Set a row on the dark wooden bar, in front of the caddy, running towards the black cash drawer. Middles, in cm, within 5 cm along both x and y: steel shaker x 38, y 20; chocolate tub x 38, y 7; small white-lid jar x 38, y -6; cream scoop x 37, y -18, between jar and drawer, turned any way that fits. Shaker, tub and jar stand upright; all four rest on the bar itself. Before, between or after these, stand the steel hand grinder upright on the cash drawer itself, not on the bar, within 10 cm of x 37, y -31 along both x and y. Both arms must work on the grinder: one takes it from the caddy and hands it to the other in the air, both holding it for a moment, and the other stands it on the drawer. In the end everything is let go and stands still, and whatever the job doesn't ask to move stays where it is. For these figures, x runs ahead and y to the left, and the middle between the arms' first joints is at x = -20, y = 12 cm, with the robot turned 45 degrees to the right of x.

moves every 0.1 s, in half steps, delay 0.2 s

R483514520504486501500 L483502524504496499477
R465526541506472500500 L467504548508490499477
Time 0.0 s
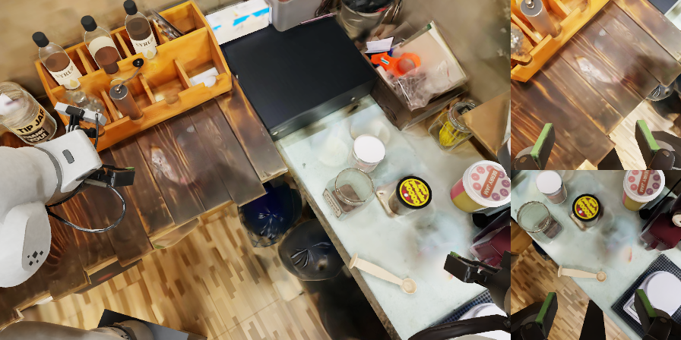C567 R601673275511589545596502474090e550625135 L428672323514588546597498474091e405625175

R446550569511456503500 L444510583513484500481
R442560583514450504500 L438512597515482500491
R454576586514452506500 L430512604513480500500
R465582582514456504500 L429514600511482501500
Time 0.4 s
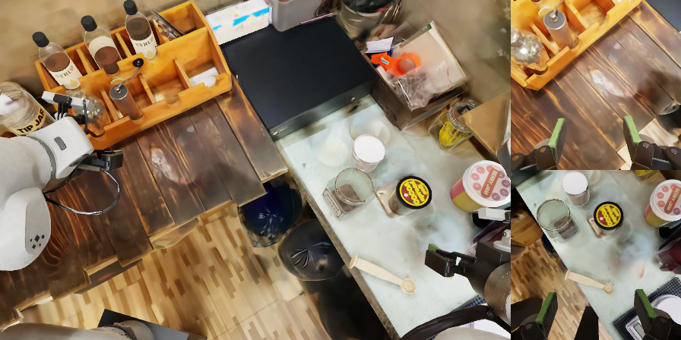C567 R593680284500586551600502497090e558622138 L420673334511584553598499482068e407619181

R491592576513466502500 L428512596504482501500
R505598570513474502500 L425514595503480501500
R532604555511486501500 L428514590496482501500
R546602544511496501500 L430514585496484501500
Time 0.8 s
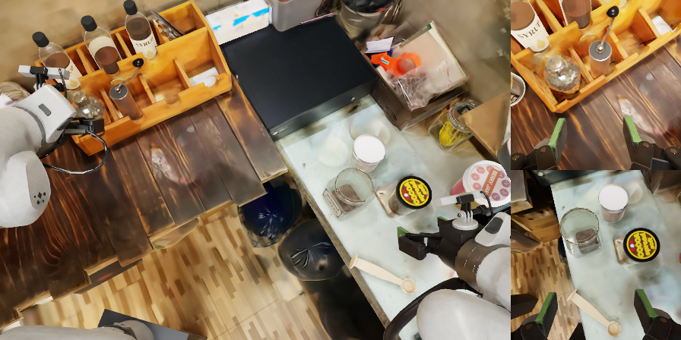C567 R588698300483581556596502526090e579612154 L405676354503581559600499496068e410607201

R565596532508506499500 L447510559494488500500
R570594524506514500500 L467504540496492501500
R574586516504518501500 L490502514
R573584512504518501500 L495500504
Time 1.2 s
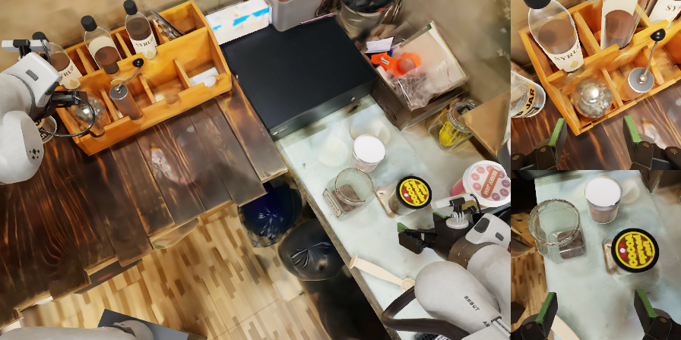C567 R600721308484577561597501525090e599609177 L392679370496583556600500507068e411601220

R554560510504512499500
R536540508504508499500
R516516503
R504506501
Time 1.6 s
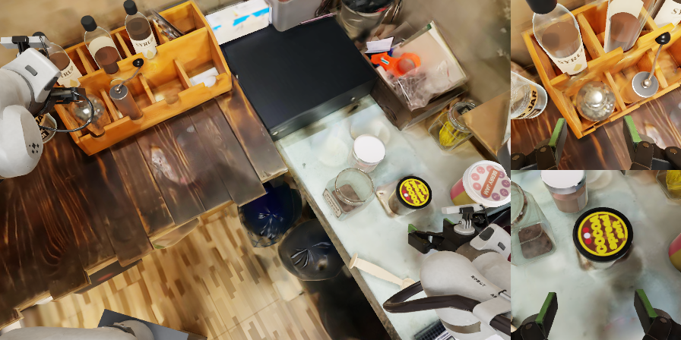C567 R612733310490576564599500515090e611615188 L391679370496583556600500508068e412600222

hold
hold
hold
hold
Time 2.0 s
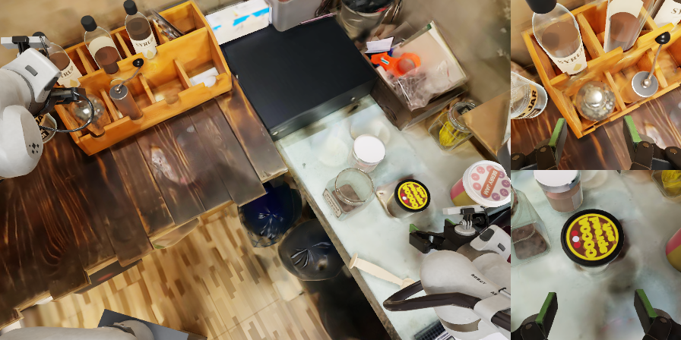C567 R612734310491576565599500515090e613616189 L391679370496583556600500508068e412600222

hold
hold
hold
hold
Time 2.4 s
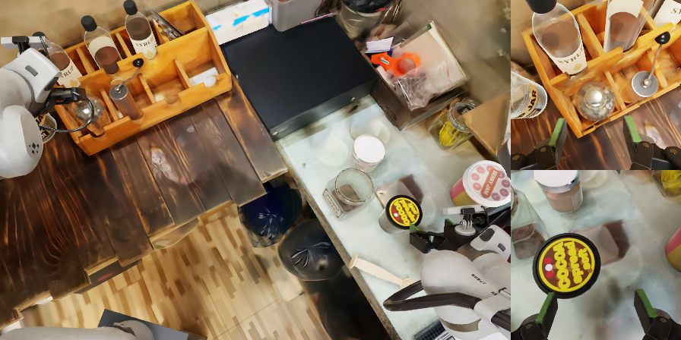C567 R612734310491576565599500515090e613616189 L391679370496583556600500508068e412600222

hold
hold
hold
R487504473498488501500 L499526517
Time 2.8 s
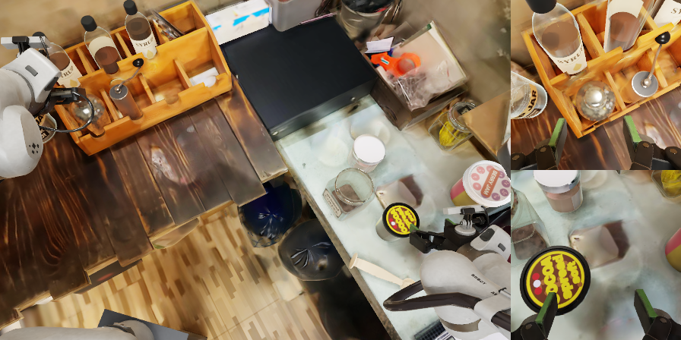C567 R612734310491576565599500515090e613616187 L391679370496583556600500508068e412600224

R474506445498478501500 L498554534
R461528437501470502500 L496570547
R451548451503468501500 L498562547
R456568506503480501500 L497540537
R473572548 L497536530
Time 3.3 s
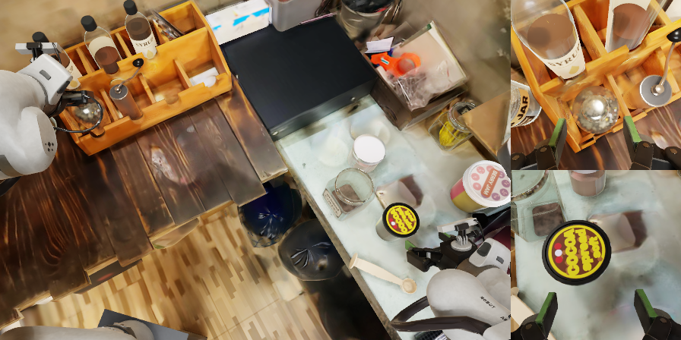C567 R604740299478576561594500534090e616619183 L390691377495583555600500508068e412600234

R481554567 L498520520
R485536551 L499506511
R497516530 L501494502
R494514527
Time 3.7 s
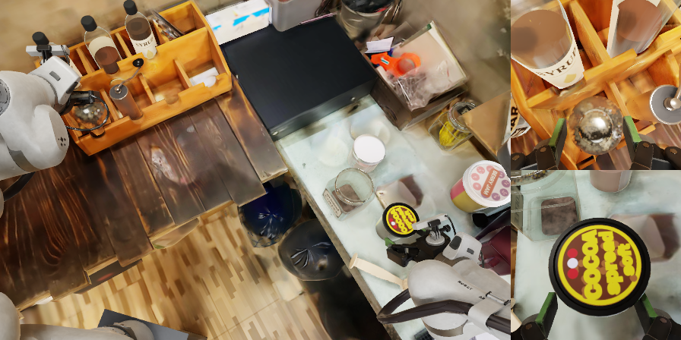C567 R599750309477576561593500536090e625627195 L390696381495583556600500508068e412600241

R492510521
R497506509
R501504497
R503504495
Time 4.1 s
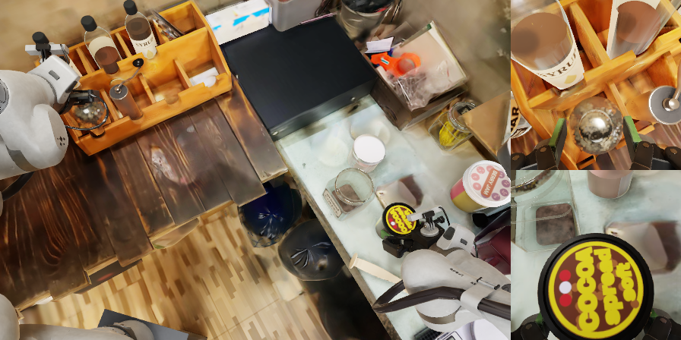C567 R598751313477576561593500536090e627629200 L390695380495583555600500508068e412600241

hold
hold
hold
R499502498498500501460 L501500502500500500460
R500500500498500501460 L500500500500500500460
